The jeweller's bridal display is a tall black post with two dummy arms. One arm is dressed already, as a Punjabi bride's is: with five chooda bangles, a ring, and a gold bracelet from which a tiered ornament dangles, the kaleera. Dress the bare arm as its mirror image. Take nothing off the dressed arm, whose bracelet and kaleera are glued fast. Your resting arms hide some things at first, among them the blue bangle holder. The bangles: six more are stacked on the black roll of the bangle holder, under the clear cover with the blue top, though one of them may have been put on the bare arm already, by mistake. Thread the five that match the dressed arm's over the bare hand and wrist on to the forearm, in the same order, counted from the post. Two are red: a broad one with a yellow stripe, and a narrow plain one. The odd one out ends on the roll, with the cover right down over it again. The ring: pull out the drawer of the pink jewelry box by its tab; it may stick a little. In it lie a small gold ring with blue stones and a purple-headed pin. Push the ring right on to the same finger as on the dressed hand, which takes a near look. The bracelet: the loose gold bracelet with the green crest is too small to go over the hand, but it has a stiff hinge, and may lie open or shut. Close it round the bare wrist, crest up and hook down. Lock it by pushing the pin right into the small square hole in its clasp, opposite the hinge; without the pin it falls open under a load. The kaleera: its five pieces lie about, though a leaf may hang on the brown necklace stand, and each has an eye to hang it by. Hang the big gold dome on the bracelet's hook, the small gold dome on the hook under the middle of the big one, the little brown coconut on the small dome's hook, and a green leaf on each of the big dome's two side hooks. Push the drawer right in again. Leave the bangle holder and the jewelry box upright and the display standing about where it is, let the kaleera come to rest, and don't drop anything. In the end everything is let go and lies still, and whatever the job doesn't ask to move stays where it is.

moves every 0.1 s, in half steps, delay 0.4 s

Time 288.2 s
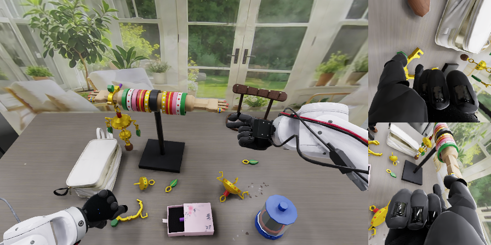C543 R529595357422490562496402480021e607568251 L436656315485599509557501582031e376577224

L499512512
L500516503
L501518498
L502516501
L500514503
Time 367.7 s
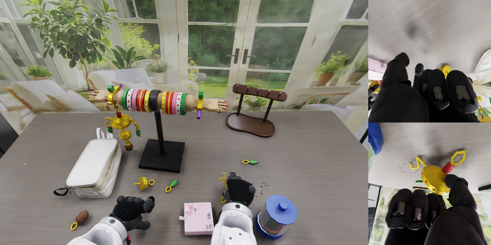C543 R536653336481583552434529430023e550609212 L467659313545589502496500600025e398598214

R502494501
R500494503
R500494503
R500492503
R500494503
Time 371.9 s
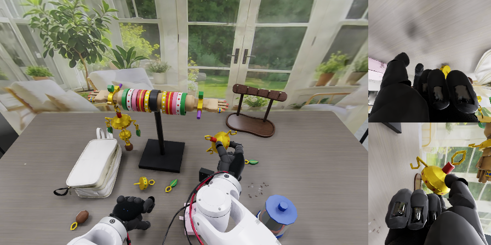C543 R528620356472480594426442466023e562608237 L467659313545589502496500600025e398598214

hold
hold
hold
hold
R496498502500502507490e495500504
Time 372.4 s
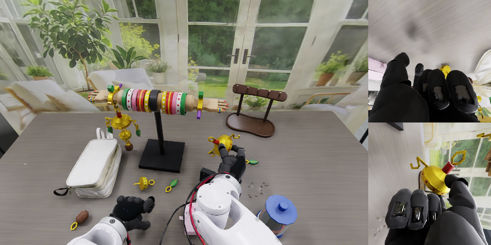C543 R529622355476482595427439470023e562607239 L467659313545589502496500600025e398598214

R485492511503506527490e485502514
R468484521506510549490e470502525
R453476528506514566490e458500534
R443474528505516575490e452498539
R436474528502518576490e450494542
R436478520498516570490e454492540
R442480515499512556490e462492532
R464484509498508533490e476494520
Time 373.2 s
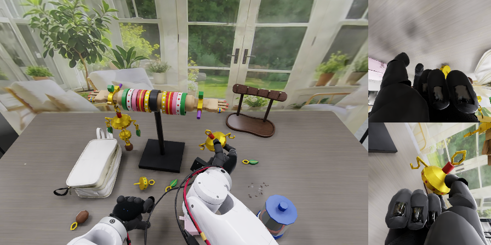C543 R523621359493474596453416474023e557607243 L467659313545589502496500600025e398598214

R485492504498504513490e487498511
R496496502
hold
hold
hold
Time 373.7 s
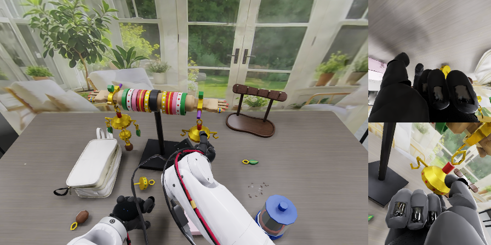C543 R511617362516477596495403478023e548606251 L467659313545589502496500600025e398598214

R499496514502500501490
R500496527503502502490
R502494521
R501496513
R502498511e477502494
R501502516e475502494
R502510514
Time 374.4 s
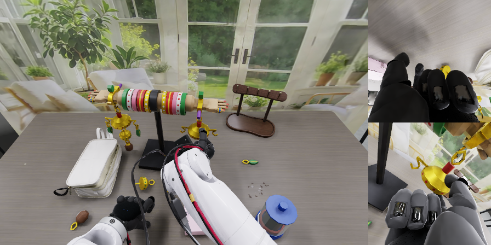C543 R511616366518476596495403477023e546605253 L467659313545589502496500600025e398598214

R503512512
R502506514
R500504510
R499506504e485502494
R499512502e484504488
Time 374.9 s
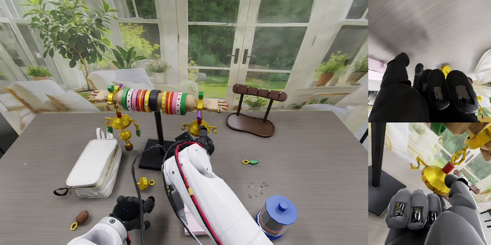C543 R511617369518476596495403477023e543605253 L467659313545589502496500600025e398598214

R498514499
R501508498
hold
hold
R498500499501500498523
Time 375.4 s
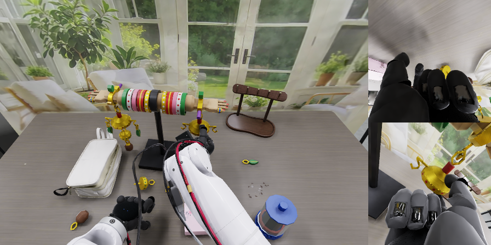C543 R511619371518476596496403477023e541605253 L467659313545589502496500600025e398598214

R498500499501500498523
R498500499500500500515
hold
hold
hold
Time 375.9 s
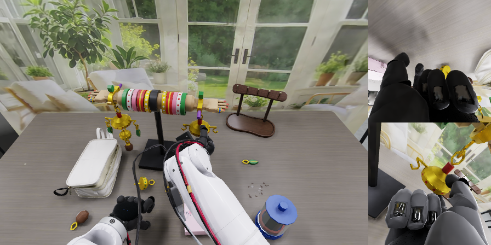C543 R511619371518476595495403476037e541605252 L467659313545589502496500600025e398598214

hold
R495506479
R493510465
R494512461
R499506477
R500504483
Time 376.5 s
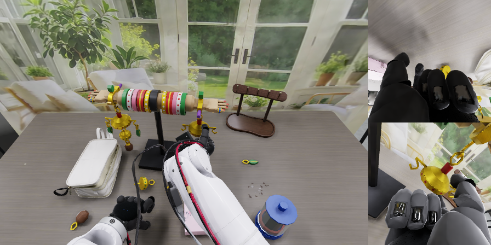C543 R511619369518476595495403476039e541606251 L467659313545589502496500600025e398598214

R500504483e490506476
R498506482e486506472
R497508483
R501504486
R501502486
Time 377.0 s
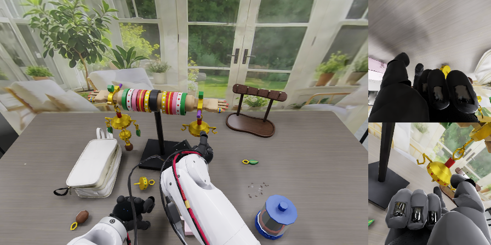C543 R510620363518476595495403476039e541607246 L467659313545589502496500600025e398598214

R499502484
R500504490e488502482
R501502496e488502486
hold
hold
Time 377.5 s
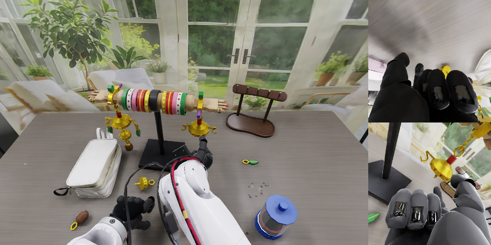C543 R509622359518476595496403477039e540608242 L467659313545589502496500600025e398598214

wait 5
R509502501499492492500 L479500478
R516504502498486482500 L457500457
R522506501501484478500 L444502447
R520506500501484478500 L444502447
R522506501499484477500 L443502446
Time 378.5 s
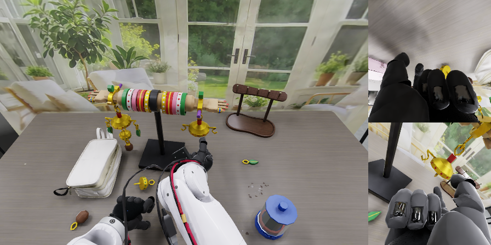C543 R509622359515476596494403477039e540609240 L466658312546589503496499600025e396596212

R522504501498484479500 L445504446
R522504501500484480500e533500492 L445502446
R520504502501484478500e533498492 L445502446
R522508501498484479500 L445502446
R526506502499480474500 L467502467
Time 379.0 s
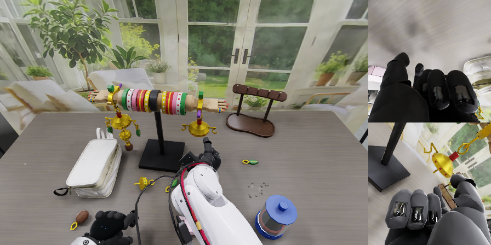C543 R514623359497476597479405476039e549609240 L453658299546589503495499600025e388585204

R528506503499478470500 L488502486
R534506505501476468500
R534506505501476468500
R535506506500476466500
R531506505500476466500
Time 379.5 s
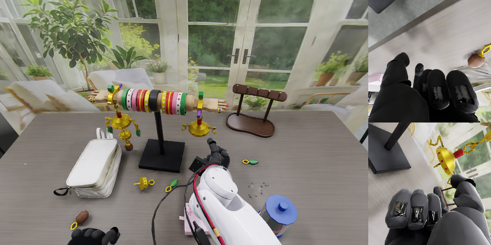C543 R518625359478479595466410472039e558608239 L443659290545589502495500600025e382575199

R533506506501476468500
R533508506501476468500
R537508507499476467491
R537510507499476467491
R537510510499476467500
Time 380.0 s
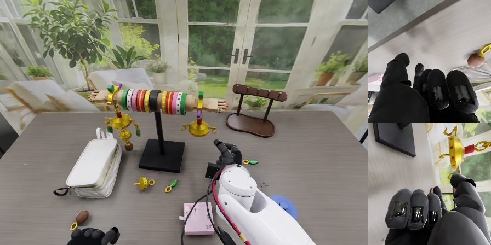C543 R526627360451490586449423462039e575603241 L443659290545589502496500600025e382575199

R536512509499476467500
R537512510500478466500
R537514510500478466500
R537514510499476467500
R539514511499476467500
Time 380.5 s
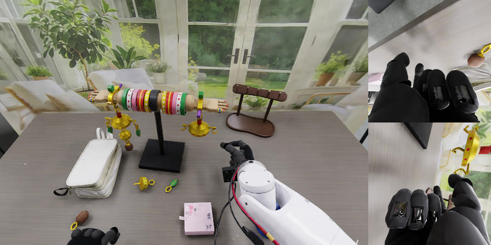C543 R533629362432507573439438450033e587595244 L443659290545589502496500600025e382575199

R541514512499478467500
R538514513499478467500
R538516513499476467500
R538516513501476468500
R538516513501478468500
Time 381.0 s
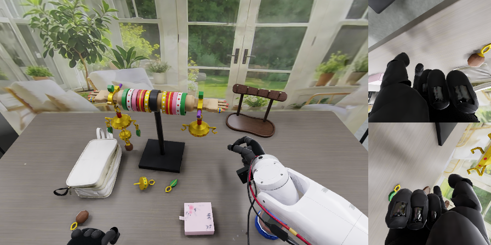C543 R540633363423528557437456436033e596586248 L443659290545589502496500600025e382575199

R537518514499478467500
R535518516499476467500
R535518516501476468500
R535518516501478468500
R534520515498478469500
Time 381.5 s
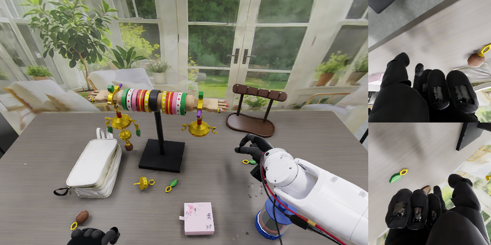C543 R547638366423550539442473423033e600579252 L443659290545589502496500600025e382575199

R534520515498478469500
R531520515501476468500
R527522514501476468500
R525524516499478470500
R524524515499478470500
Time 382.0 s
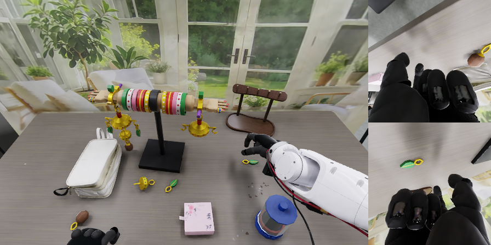C543 R555643369434571523455486412033e600574258 L443659290545589502496500600025e382575199

R524524515499476470500
R515514511498486482500
R513512509499488484500
R511516508500486480500
R514518508500486480500
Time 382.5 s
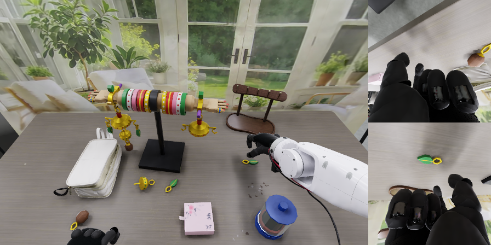C543 R560649371450586511471496404033e598572263 L443659290545589502496500600025e382575199

R505508506500492490500
R506508505499494492500
R506510505501492488500
R508512506499490487500
R508512506499490487500
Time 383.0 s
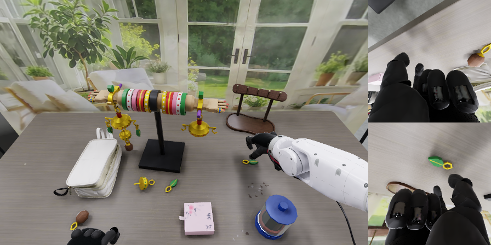C543 R563653373463593505483499402033e595571268 L443659290545589502496500600025e382575199

R508510506499490487500
R505506504500494493500
hold
hold
hold
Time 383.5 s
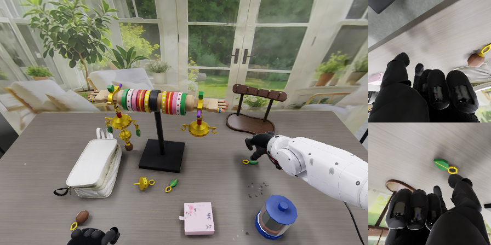C543 R564656374472596503490500400033e593571270 L443659290545589502496500600025e382575199

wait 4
R507512490
R513524482
R518532476498498499500
R516524482
R510520493
R505520496
